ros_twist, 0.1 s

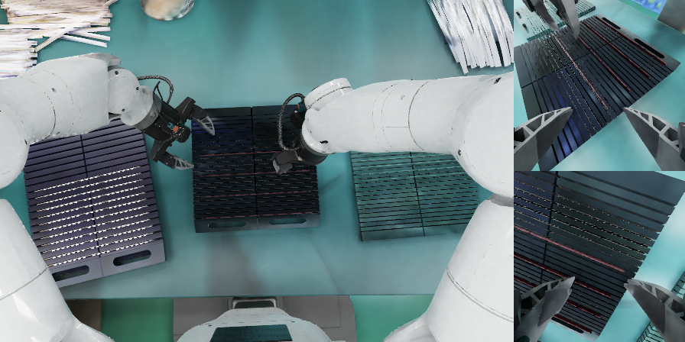R 344 -109 51, -6 14 -99, 36 -92 -15, 79. L 385 115 51, -23 -51 -83, -83 55 -10, 79. Camera 162 -6 859, 20 -1 -98, -2 -100 0

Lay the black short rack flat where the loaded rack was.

right_twist: {linear: {x: -0.002, y: 0.029, z: -0.010}, angular: {x: 0.00, y: -0.04, z: -0.06}}
right_gripper: {position: 0.079}
left_twist: {linear: {x: 0.006, y: 0.027, z: -0.013}, angular: {x: 0.01, y: 0.03, z: -0.06}}
left_gripper: {position: 0.079}
